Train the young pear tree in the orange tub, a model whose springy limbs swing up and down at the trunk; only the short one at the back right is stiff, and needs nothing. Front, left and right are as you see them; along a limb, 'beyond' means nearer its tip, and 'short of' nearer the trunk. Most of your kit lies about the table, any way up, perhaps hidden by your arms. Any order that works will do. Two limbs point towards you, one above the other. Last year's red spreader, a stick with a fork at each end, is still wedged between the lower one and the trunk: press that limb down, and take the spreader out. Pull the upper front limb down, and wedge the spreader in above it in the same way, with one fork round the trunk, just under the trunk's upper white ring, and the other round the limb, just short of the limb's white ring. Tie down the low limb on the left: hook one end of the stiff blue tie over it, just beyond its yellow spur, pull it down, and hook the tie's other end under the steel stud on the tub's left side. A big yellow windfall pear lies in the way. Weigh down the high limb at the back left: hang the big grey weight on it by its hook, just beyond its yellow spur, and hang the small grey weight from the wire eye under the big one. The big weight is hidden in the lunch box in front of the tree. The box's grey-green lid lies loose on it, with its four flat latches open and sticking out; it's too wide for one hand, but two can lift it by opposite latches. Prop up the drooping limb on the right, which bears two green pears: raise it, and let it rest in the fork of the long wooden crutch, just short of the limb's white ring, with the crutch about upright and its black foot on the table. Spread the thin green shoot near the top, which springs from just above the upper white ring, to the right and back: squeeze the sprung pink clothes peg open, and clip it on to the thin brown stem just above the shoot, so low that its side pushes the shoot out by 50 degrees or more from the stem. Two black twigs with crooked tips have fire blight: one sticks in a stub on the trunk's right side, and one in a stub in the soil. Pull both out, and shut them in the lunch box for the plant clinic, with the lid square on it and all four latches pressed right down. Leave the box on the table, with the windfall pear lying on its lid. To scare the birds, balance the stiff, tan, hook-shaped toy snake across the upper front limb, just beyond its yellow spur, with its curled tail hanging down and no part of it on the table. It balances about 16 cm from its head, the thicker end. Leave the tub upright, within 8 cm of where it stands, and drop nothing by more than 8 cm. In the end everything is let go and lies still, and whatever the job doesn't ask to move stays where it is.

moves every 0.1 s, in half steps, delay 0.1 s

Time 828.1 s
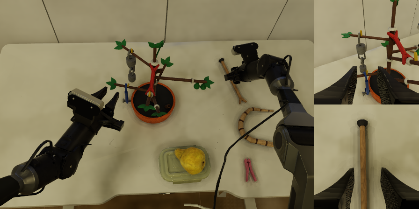C560 R573708402485586549595500530037 L475654349538520590591508460032

R479536534 L477378465495506504508
R486532528 L461384468493510504513
R489526520 L448388468492514507510
R493516513 L438438469484516509515
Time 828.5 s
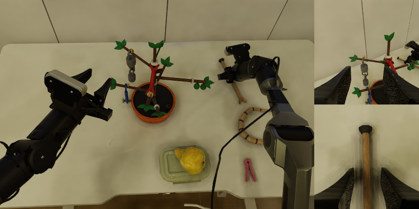C560 R570715407485585550596500530037 L469630344541519589590508457049

R497506505 L452476473486518510511
R496508501 L449498470486524509505
R497508499 L471538461482540502500
R497508499 L493574450478552496500
